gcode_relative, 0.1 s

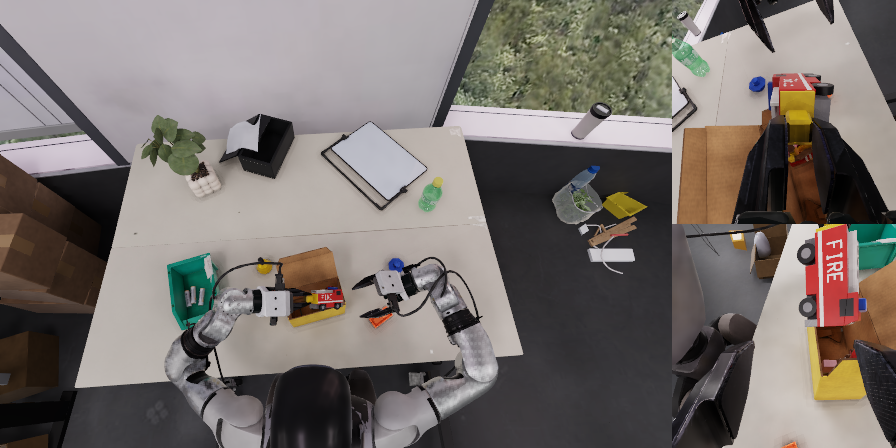R 244 -92 222, -21 88 -43, 98 21 -4, 61. L 248 31 241, 15 -84 -52, -95 2 -31, 15. Camera 69 -32 1002, 43 -1 -90, -2 -100 0

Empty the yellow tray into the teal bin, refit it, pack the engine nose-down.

T1 G91 G1 X0.0 Y0.0 Z0.0 A0.0 B0.0 C0.0 S62.2
T2 G91 G1 X2.4 Y-0.7 Z-0.9 A3.4 B2.2 C1.5 S0.0
